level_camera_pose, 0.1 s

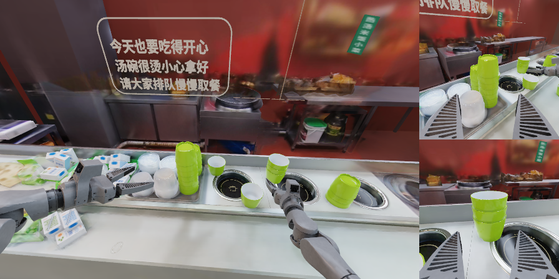R 361 652 613, 16 31 94, 99 0 -17, 117. L -258 468 467, 59 38 71, 77 0 -64, 119. Base. Camera 734, 0 54 84, 100 0 0
R590663403516531594599500483117 L435617367559538571577500436119 B500500500

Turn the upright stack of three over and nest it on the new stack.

R591665407516532593599500483120 L435617367559538571577500436120
